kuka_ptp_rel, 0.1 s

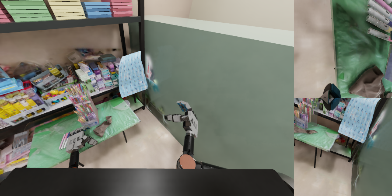R joints 115 -99 13 70 -67 -96 -34, 532 -169 320, 40 72 -57, -63 66 40, 140, tips -102 -33 150, -162 -198 129, -134 -218 125, -104 -235 124. L joints -85 -66 -44 65 -92 66 -145, 481 453 43, 7 -16 -98, 55 83 -10, 140, tips -105 38 147, -156 202 129, -124 217 129, -93 231 129. Torso joints 403. Base. Camera 127 -2 856, 73 0 -69, 0 -100 1

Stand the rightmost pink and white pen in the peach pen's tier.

R: GRIP(141.5)
L: PTP_REL {A1 -0.02, A2 -0.09, A3 0.00, A4 -0.32, A5 0.15, A6 0.00, A7 -0.27}
L: GRIP(142.4)
